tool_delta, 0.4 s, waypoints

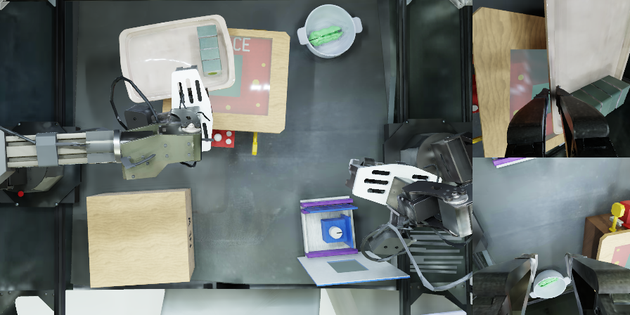R 243 640 2, -19 95 26, -97 -23 12, 28. L -66 690 147, -6 86 51, -12 -51 85, 4. Camera 886, 2 100 3, 100 -2 0

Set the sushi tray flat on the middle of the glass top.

R500500501501499500501 L430459487500486520496
